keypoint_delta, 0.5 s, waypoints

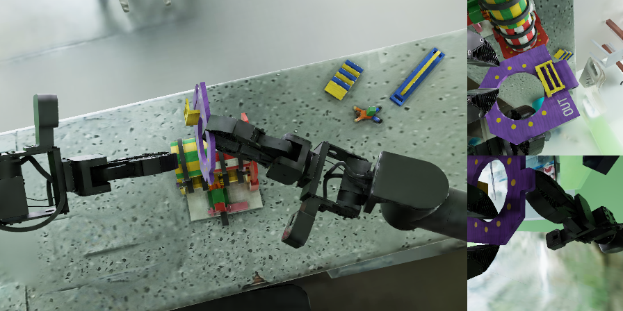R -34 649 258, -93 -16 34, 18 -98 2, 32. L -115 707 225, 84 44 31, 53 -79 -32, 28. Camera 1018, 0 95 31, 100 0 0

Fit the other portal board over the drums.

R500500500506469501494531500 L517456464474539528464509541
